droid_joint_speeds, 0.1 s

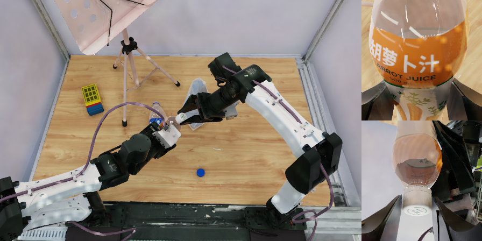R joints 34 95 96 -70 -35 110, 243 2 277, -6 63 -77, -94 -29 -17, 29. L joints -58 56 30 5 -24 19, 238 79 180, 80 -50 -34, -60 -67 -44, 49. Camera -164 5 960, 50 1 -86, 1 -100 -1

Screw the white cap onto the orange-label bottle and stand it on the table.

[-0.01, 0.03, 0.05, -0.05, 0.00, -0.05, 1.00, 0.00, -0.01, -0.02, 0.03, 0.00, 0.02, 0.93]
